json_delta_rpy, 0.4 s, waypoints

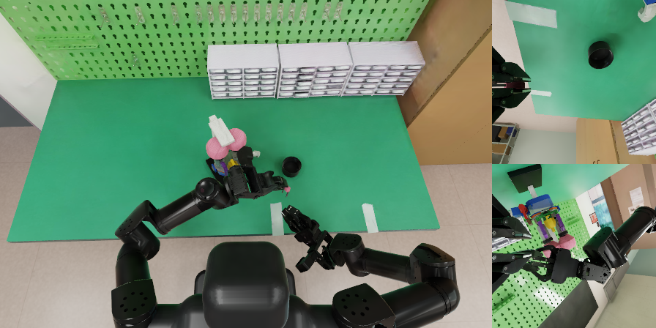R 353 -150 231, 66 70 29, 9 -45 89, 20. L 442 -136 256, 23 -73 -65, 15 -63 76, 9. Camera 28 -7 1248, 45 0 -89, 0 -100 0

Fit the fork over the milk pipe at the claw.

{"right": {"position": {"x": -3.9, "y": 14.0, "z": 2.5}, "rotation": {"roll": -7.5, "pitch": -13.1, "yaw": 14.4}, "grip": 0.20}, "left": {"position": {"x": -45.2, "y": 67.5, "z": 71.5}, "rotation": {"roll": -12.8, "pitch": -10.6, "yaw": -6.1}, "grip": 0.00}}
